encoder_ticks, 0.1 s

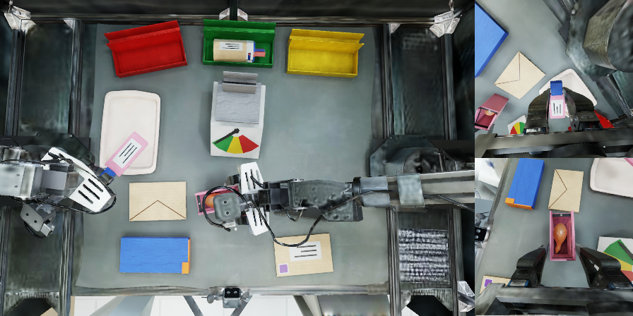R joints 7 11 27 7 16 -10, -63 5 67, -11 58 -81, 98 19 1, 53. L joints -6 -32 55 2 68 121, -9 297 93, 3 1 -100, 64 77 3, 25. Camera -10 -1 705, 7 -2 -100, 0 -100 2
2130,2170,2353,2127,2226,1940,53,1985,1684,2672,2070,2820,3429,25

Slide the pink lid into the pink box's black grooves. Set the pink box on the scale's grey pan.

2129,2169,2354,2126,2231,1940,41,1920,1716,2613,2065,2838,3491,0
